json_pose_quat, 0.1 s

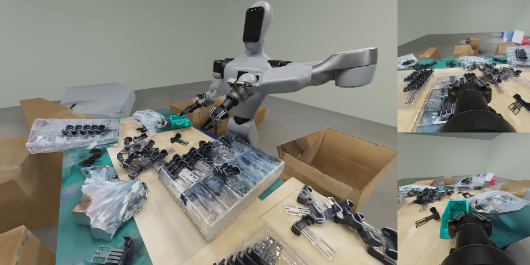R 178 -458 108, 75 -51 -42, -56 -83 1, 2. L 489 -1 270, 78 -29 -56, -35 -94 1, 28. Camera 986 318 582, -70 -51 -50, -58 81 0
{"right": {"position": [0.178, -0.458, 0.108], "rotation": [0.160, 0.807, -0.245, 0.513], "gripper": 0.002}, "left": {"position": [0.489, -0.001, 0.270], "rotation": [0.086, 0.869, -0.156, 0.462], "gripper": 0.028}}

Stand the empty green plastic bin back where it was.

{"right": {"position": [0.162, -0.458, 0.078], "rotation": [0.190, 0.788, -0.298, 0.504], "gripper": 0.000}, "left": {"position": [0.489, -0.002, 0.270], "rotation": [0.087, 0.869, -0.158, 0.462]}}
